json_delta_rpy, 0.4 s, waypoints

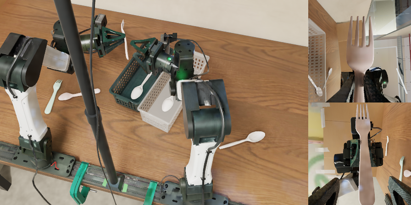R 359 38 239, 25 97 -1, 9 -4 -100, 61. L 401 94 237, 38 -92 6, -9 3 100, 13. Camera -278 -197 977, 52 14 -84, 26 -97 0

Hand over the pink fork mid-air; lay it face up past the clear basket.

{"right": {"position": {"x": -2.5, "y": 1.4, "z": 0.0}, "rotation": {"roll": -0.2, "pitch": 0.0, "yaw": -0.3}, "grip": 0.67}, "left": {"position": {"x": -8.8, "y": -21.0, "z": 0.0}, "rotation": {"roll": 0.3, "pitch": -0.1, "yaw": -3.2}, "grip": 0.00}}
